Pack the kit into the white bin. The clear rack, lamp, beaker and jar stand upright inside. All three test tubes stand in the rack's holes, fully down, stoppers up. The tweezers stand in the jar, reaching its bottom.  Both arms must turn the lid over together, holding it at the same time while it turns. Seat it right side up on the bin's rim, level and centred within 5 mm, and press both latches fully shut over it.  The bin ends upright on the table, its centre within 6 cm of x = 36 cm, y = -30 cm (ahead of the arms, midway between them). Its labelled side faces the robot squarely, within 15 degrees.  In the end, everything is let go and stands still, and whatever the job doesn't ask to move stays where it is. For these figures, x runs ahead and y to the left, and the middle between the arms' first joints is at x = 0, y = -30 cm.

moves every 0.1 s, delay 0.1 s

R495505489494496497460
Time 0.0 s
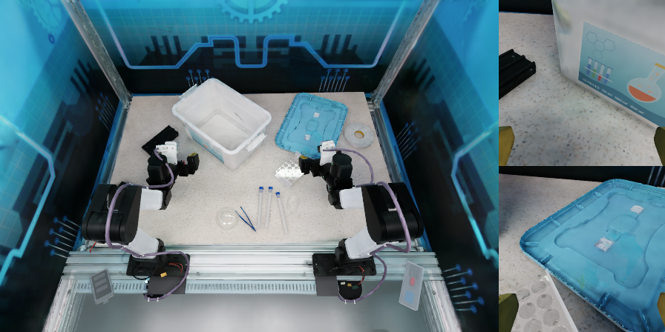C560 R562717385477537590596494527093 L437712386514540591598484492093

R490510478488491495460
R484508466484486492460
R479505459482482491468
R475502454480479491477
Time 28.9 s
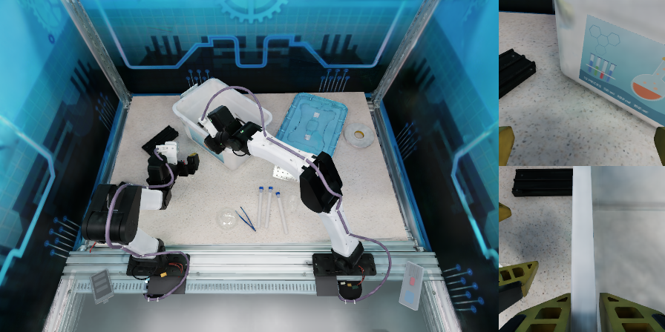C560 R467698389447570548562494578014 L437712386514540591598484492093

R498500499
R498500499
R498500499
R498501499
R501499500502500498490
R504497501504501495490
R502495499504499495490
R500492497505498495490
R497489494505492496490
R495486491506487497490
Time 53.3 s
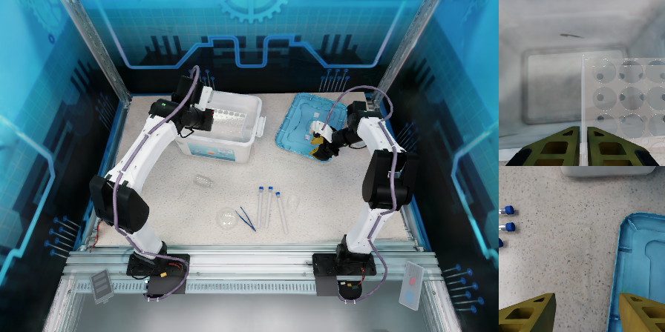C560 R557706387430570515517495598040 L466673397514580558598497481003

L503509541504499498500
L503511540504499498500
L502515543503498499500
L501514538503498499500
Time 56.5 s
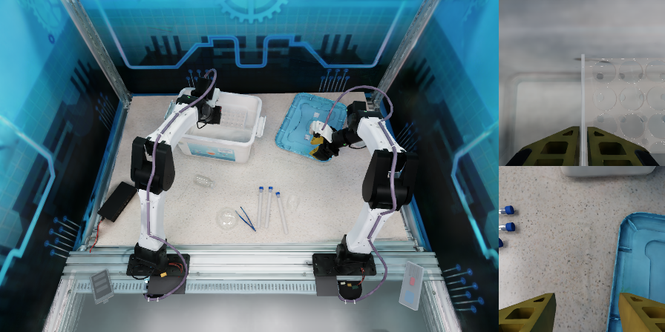C560 R557706387430570515517495598040 L466706426506585553599500487003

L500517504
L501516503
L501520502
L500528498
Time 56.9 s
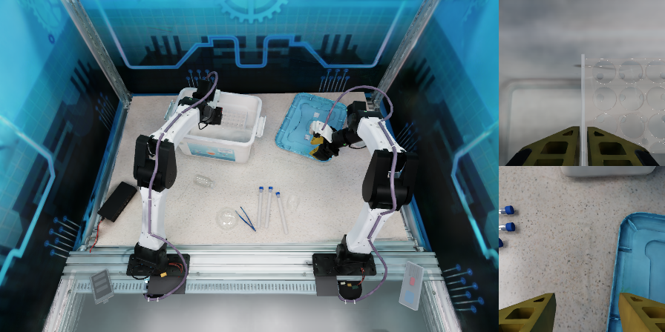C560 R557706387430570515517495598040 L466708429507583555599500487003

L499534496496500501500
L498534494496500501500
L498531493496500501500
L498526492496500501500
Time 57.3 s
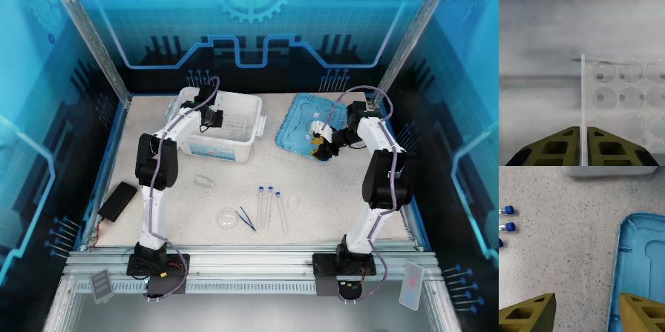C560 R557706387430570515517495598040 L466715430507584554599500487003

L498523491495500501500
L497522489495500501500
L497521489495500501500
L497521489495499501500
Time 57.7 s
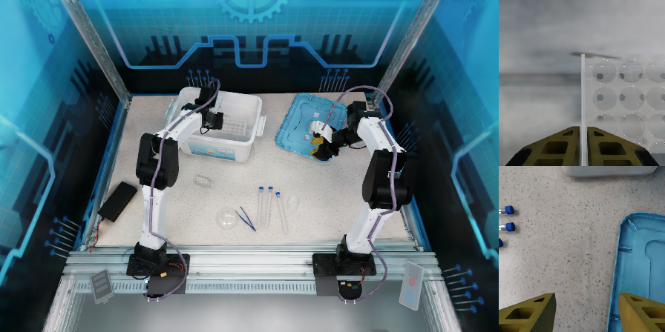C560 R557706387430570515517495598040 L466717429506584554599501487003

L497519490495500501500
L497518490495500501500
L497520490495499501500
L497520489495500501500
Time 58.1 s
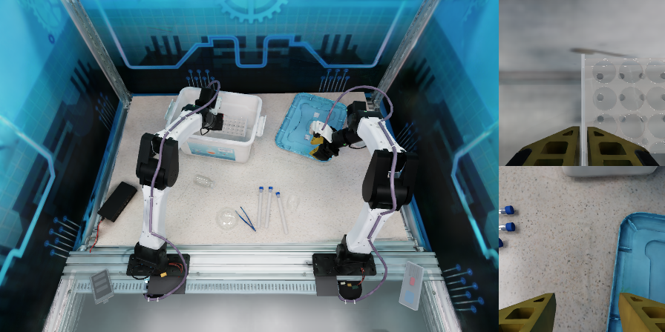C560 R557706387430570515517495598040 L466718429506584554599501487003

L497521489495500501500
L497520489495499501500
L497519490495500501500
L497519489494500501500
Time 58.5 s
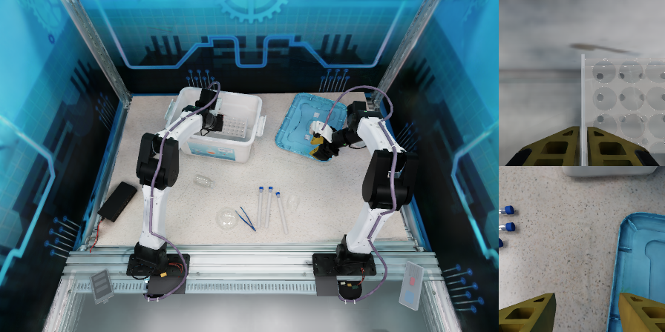C560 R557706387430570515517495598040 L466720429506584553599501487003

L497519489494499502500
L497518489494499502516
L497517489495499501516
L497515489495500501511
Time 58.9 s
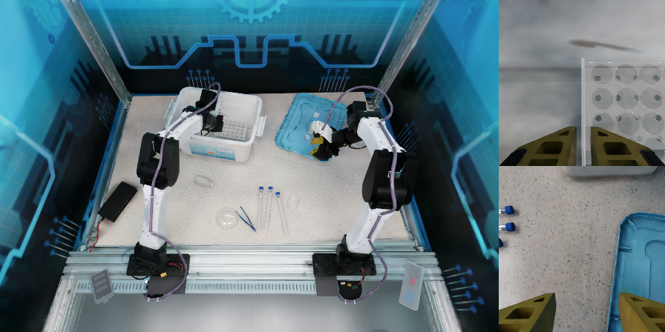C560 R557706387430570515517495598040 L466721429506585553599501487012

L497515489495500501500
L497516488494500501500
L497515489495500501500
L498511491496500501500
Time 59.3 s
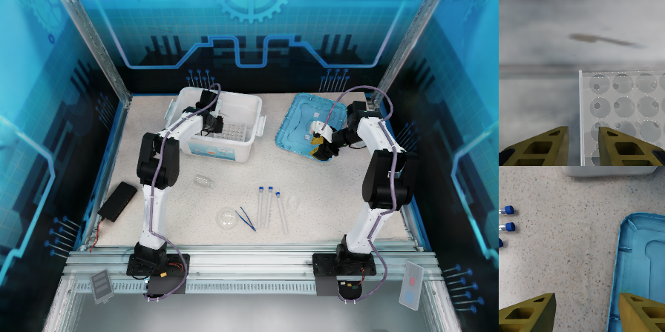C560 R557706387430570515517495598040 L466722428506585552599501487018

L498507493497500501500
L499503496
L500501498
L500501498
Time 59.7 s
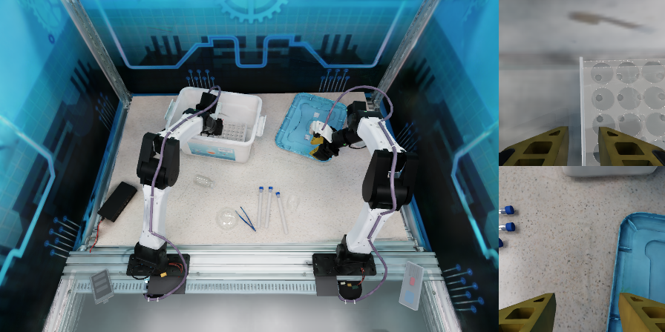C560 R557706387430570515517495598040 L465724427505586550599501487018

L500501498
L500501498
hold
hold
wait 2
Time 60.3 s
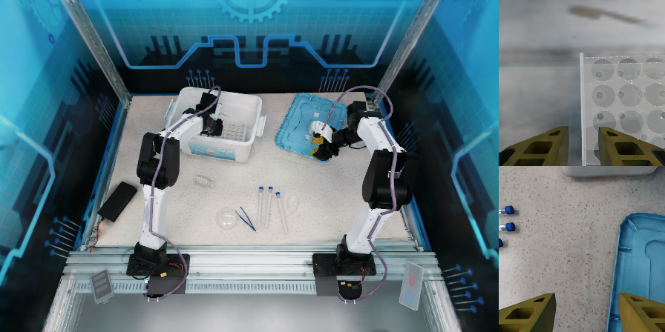C560 R557706387430570515517495598040 L465725427505587549599501487018

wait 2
L497482489495502503500
L493464478490505506500
L494443479494511509500
L498425485500517511500
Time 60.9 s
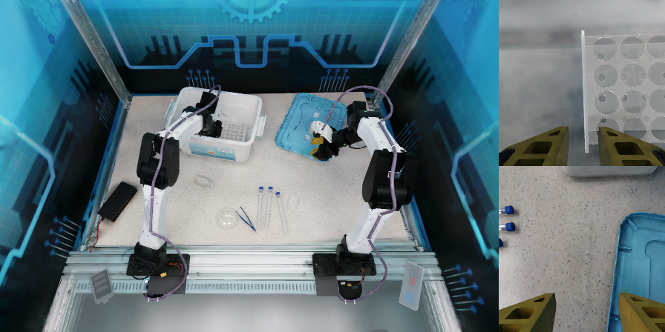C560 R557706387430570515517495598040 L464723423503591542599504485018

L499423482504522512540
L499420478506525513540
L498425473507526514531
L500430470506527514511
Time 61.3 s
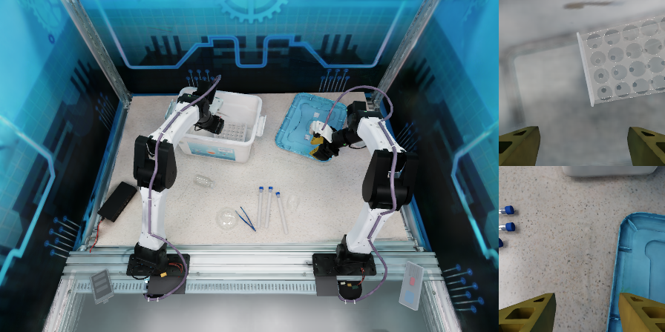C560 R557706387430570515517495598040 L463709418501592540594514467060

L501438468505526514506
L501443466504525515500
L500448465504524515500
L500451463503524514500
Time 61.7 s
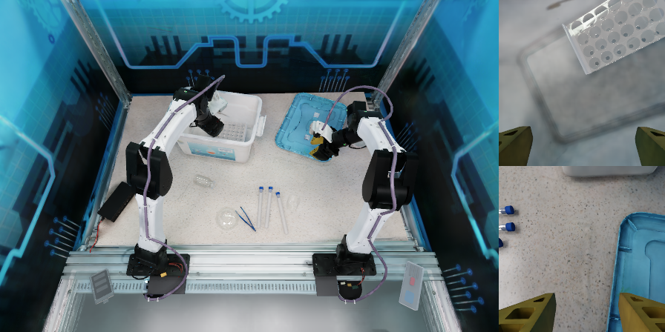C560 R557706387430570515517495598040 L465698409499591540580525446068

L498457461502524514500
L497465459500523515500
L497475458499523516500
L497481459498523516500
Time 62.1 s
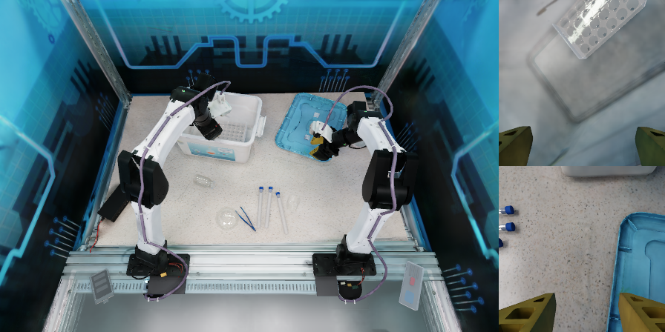C560 R557706387430570515517495598040 L466689399496591541563534430068

L497485460498523516500
L496486462499522515500
L496489462500522515500
L497491463500522514500
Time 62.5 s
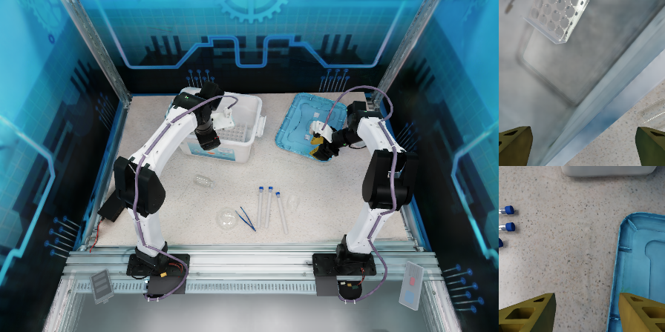C560 R557706387430570515517495598040 L467690388491592538541538417068

L497495465500522514500
L497498467500522514500
L497503468499522514500
L498506470499522514500
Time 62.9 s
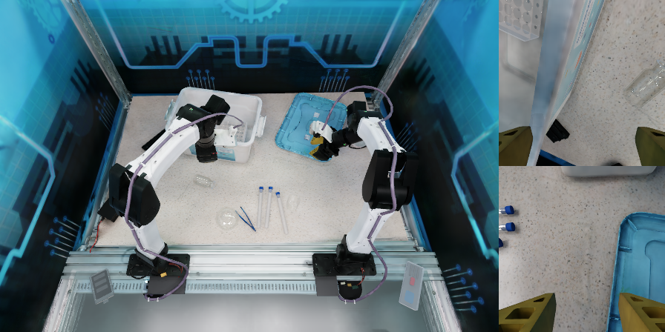C560 R557706387430570515517495598040 L467694376486593535516537409068

L499509473499521513500
L500511476500521512500
L500513479499519511500
L500516481499518510500
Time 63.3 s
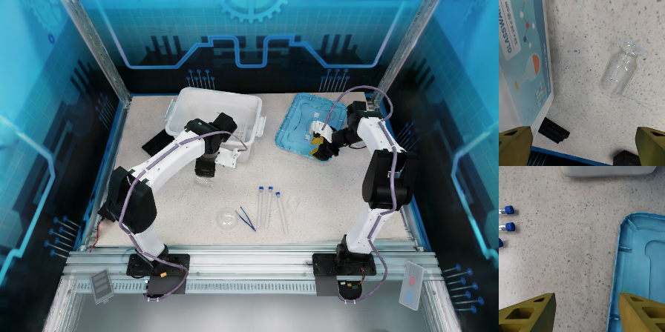C560 R557706387430570515517495598040 L466702365479593531491530405068

L500513487500514507500
L500511491500510505500
L501506496502508502500
L501506499503507502500
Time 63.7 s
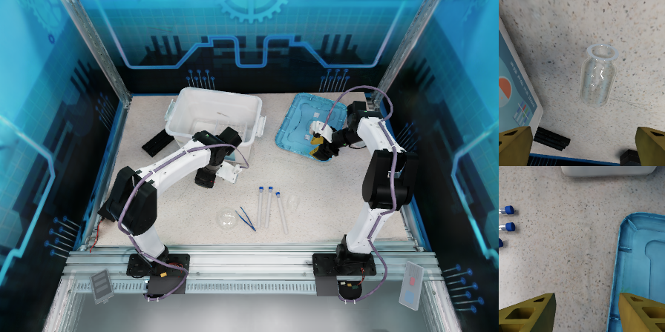C560 R557706387430570515517495598040 L466710360476592529477524406068

L500508499502506502500
L500509500502506502500
L499510502502505501500
L499511502502505501500
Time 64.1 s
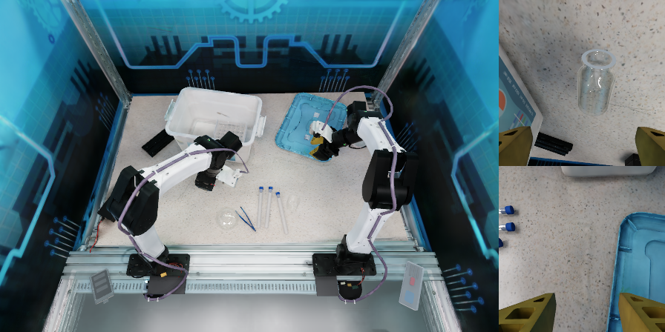C560 R557706387430570515517495598040 L466714359475592530473523407068

L499508503502504501500
L498505501501503501500
L497505499500502502500
L494506497
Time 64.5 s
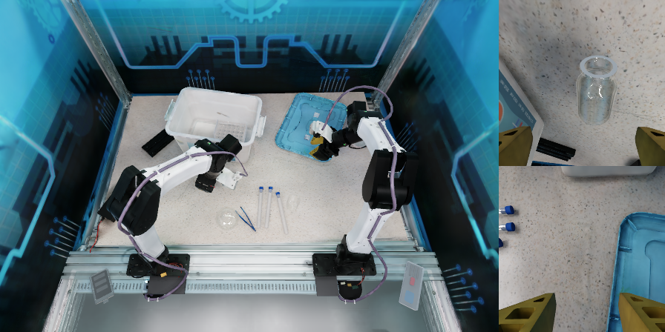C560 R557706387430570515517495598040 L466717359476592531470524408068

L493507496498500503500
L492507495498500503500
L493505496498500503500
L493504497
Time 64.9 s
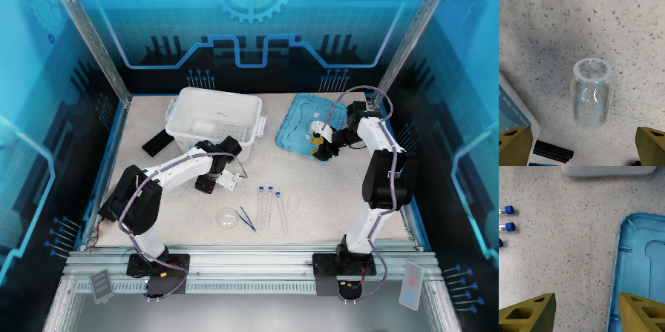C560 R557706387430570515517495598040 L465719359475592530470522407068

L494502498
L494501498
L494501498
L494501498
L495501498
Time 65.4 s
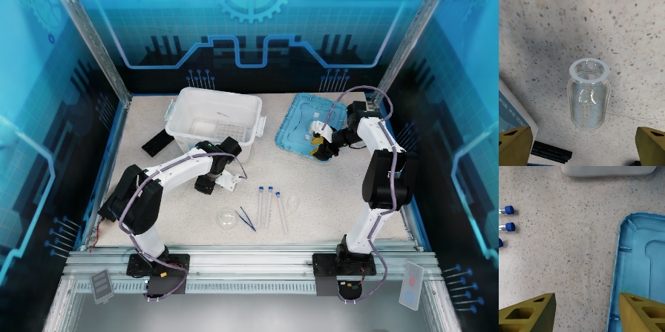C560 R557706387430570515517495598040 L465720358474592529470521407068

L496500499
L498499499
L499499499
hold
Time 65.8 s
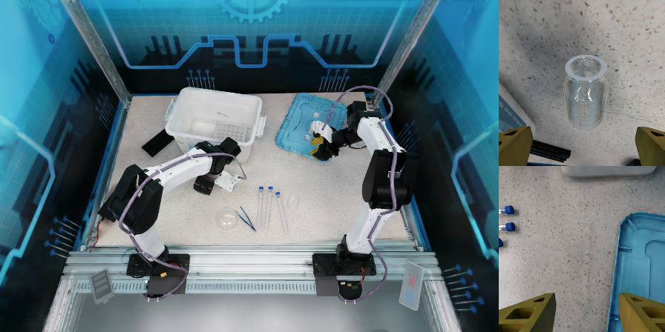C560 R557706387430570515517495598040 L464720358473592529470521407068

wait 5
L503506510504501497500
L507513521508503495500
L504522524508503495500
L501527525507502496500
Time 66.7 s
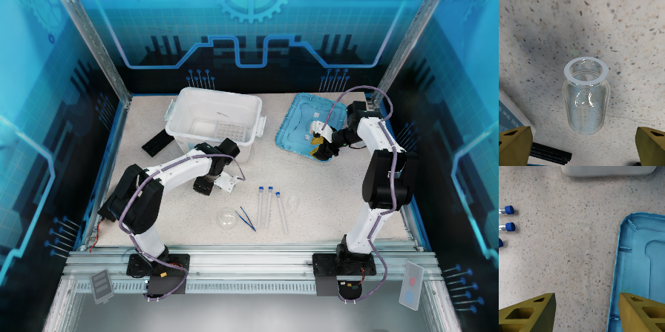C560 R557706387430570515517495598040 L463723359474592531469522408068

L497529519504501498500
L495529513501500499500
L495522507500499500500
L496517504500499500500
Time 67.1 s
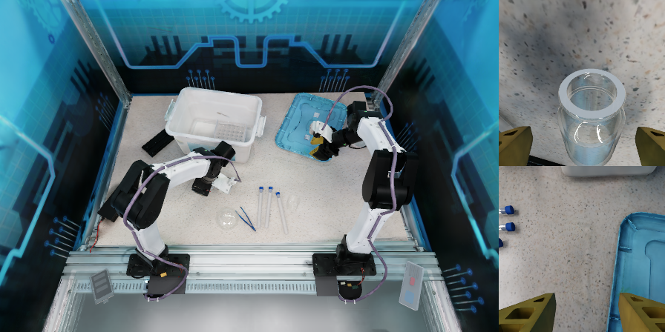C560 R557706387430570515517495598040 L460731362474591531468522408068

L498512502500499500500
L499509501499499500500
L500506503
L501505503
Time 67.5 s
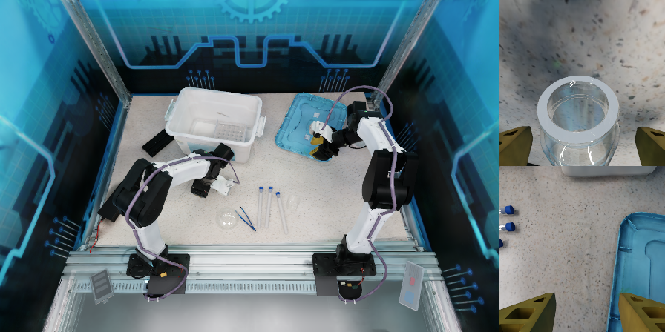C560 R557706387430570515517495598040 L458734361473592529469520407068

L501504503500499499495
L502504503500500499495
L502504503500500499492
L502504503500500499492
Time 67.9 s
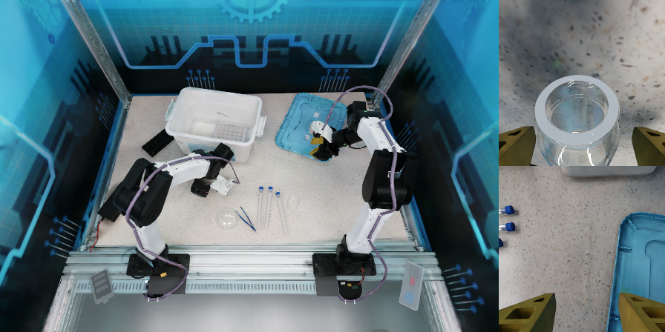C560 R557706387430570515517495598040 L458734361472592529469520407062

L502503503501500499492
L503502503501500499492
L503500503501500499492
L502501501500500499492
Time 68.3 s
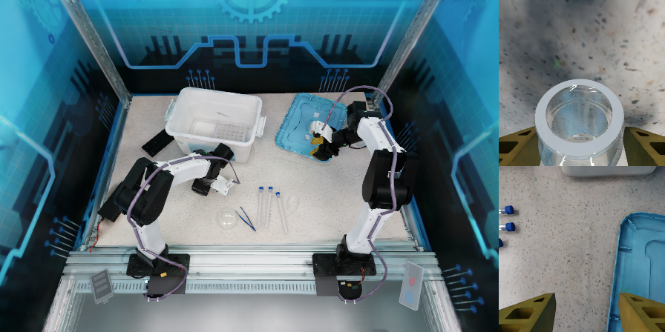C560 R557706387430570515517495598040 L458735362472592529469520407050

L501500501500500499492
L501499501500500499492
L501499500500500499492
L501500500500500499495
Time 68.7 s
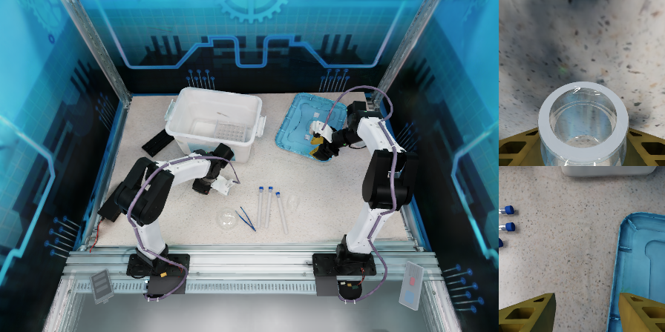C560 R557706387430570515517495598040 L458735362472592529469520407043

L501500500500500500495
L499496497499500500506
L497492494497499501500
L497484492497499502500
L497476490497498502500
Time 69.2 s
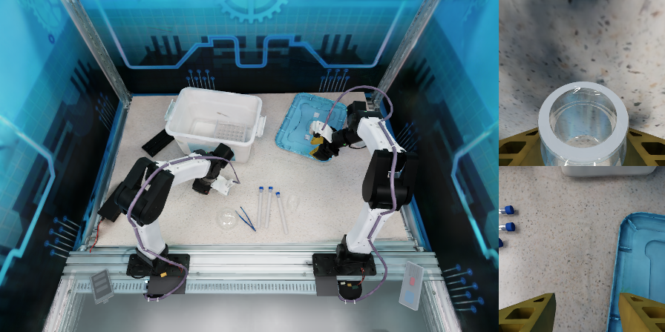C560 R557706387430570515517495598040 L458735362472592529469520407043

L501470492
L506464495501499499500
L509465499504499497500
L509467501505500496500
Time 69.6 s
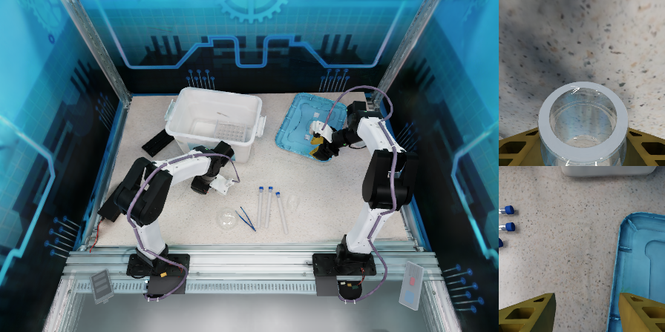C560 R557706387430570515517495598040 L458731360470592525469516406043

L508474500504500497500
L506480499503499498500
L505482498503499498500
L505483499503499498500
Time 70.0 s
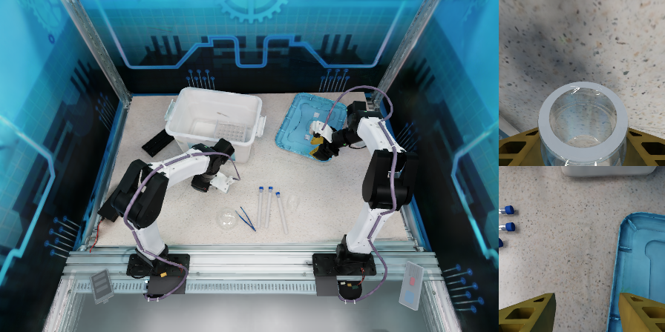C560 R557706387430570515517495598040 L459728361471592527469518407043

L505483499503499498500
L505483499503499498500
L504485500503499498500
L502489500
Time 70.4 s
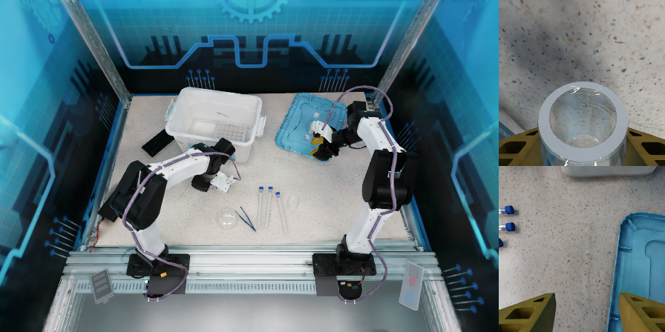C560 R557706387430570515517495598040 L459726361472592528469519407043

L500496500
hold
hold
hold
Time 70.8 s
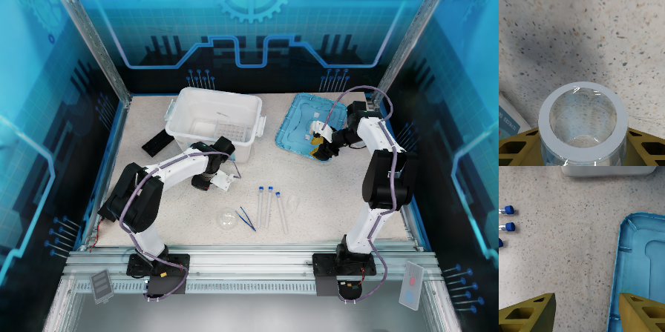C560 R557706387430570515517495598040 L460723361473592529470520407043

hold
L506487491495500494500
L512473480491500488500
L517468483492500480500
L518470487494499475500
